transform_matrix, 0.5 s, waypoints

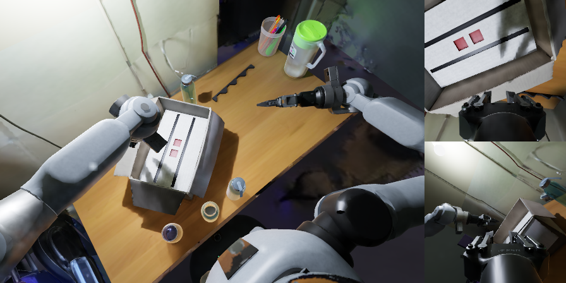R 354 -363 342, 60 78 -16, 32 -42 -85, 32. L 558 16 239, 36 8 -93, -22 97 0, 31. Camera 147 11 963, 30 -25 -92, -63 -77 0
right matrix: 0.732 0.324 0.599 0.354 -0.455 -0.422 0.784 -0.363 0.507 -0.847 -0.162 0.342; gripper: 0.032
left matrix: -0.904 -0.224 0.364 0.558 -0.209 0.975 0.082 0.016 -0.373 -0.001 -0.928 0.239; gripper: 0.031

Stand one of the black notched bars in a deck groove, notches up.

right matrix: 0.732 0.325 0.599 0.354 -0.455 -0.421 0.785 -0.363 0.507 -0.847 -0.160 0.342
left matrix: -0.771 0.279 0.573 0.616 0.313 0.949 -0.041 0.118 -0.555 0.147 -0.819 0.209; gripper: 0.032
